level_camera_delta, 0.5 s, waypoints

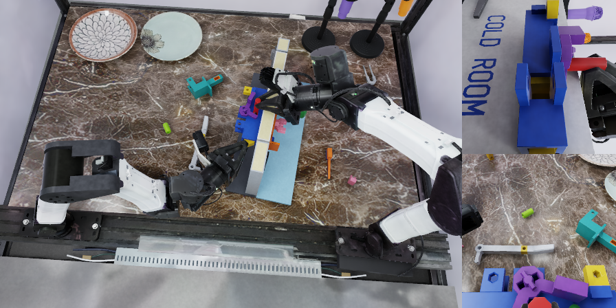R 87 724 436, -84 51 19, 21 0 98, 12. L 45 781 347, 68 0 74, 0 -100 0, 16. Camera 926, 2 92 39, 100 -2 0

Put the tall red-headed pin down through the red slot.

R500504501500500500515 L499500495500499500484
